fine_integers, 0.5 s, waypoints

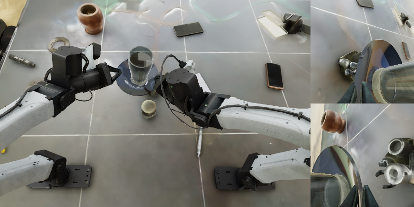R 294 -8 161, 76 45 -47, -10 -64 -76, 7. L 310 132 171, 61 -63 -48, -17 -70 70, 7. Camera -84 25 720, 46 -4 -89, 1 -100 4
29424,-783,16064,-21380,5562,-9338,705,31026,13181,17091,21855,1264,8538,660

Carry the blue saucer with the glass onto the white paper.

36913,-17769,16312,-21542,-1283,-6523,242,32038,-6884,16823,21040,8877,10509,178
